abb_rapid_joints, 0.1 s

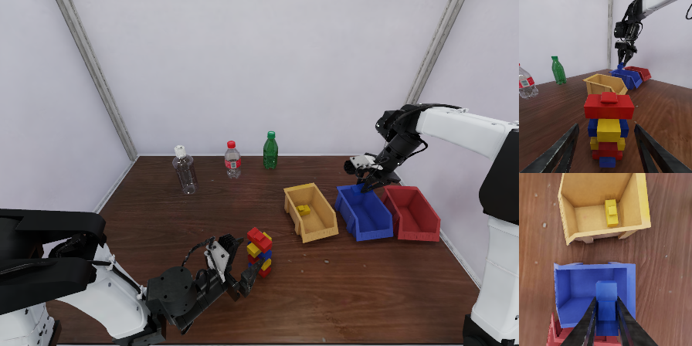R joints 5 118 106 -75 -21 -93, 402 -305 125, 2 36 -93, 99 14 7, 25. L joints -73 112 25 85 -28 -1, 195 28 111, 70 -71 -4, -71 -71 1, 71. Camera -80 6 575, 77 0 -63, 0 -100 0
T_ROB_R: MoveAbsJ [5.3,118.1,105.8,-74.7,-21.1,-92.9], vmax, fine, tool0;
T_ROB_R: g_MoveTo 25.5;
T_ROB_L: MoveAbsJ [-73.4,112.0,25.2,84.6,-28.0,-1.5], vmax, fine, tool0;
T_ROB_L: g_MoveTo 71.4;

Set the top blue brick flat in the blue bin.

T_ROB_R: MoveAbsJ [5.5,118.5,103.0,-71.4,-21.1,-92.6], vmax, fine, tool0;
T_ROB_R: g_MoveTo 23.2;
T_ROB_L: g_MoveTo 72.1;
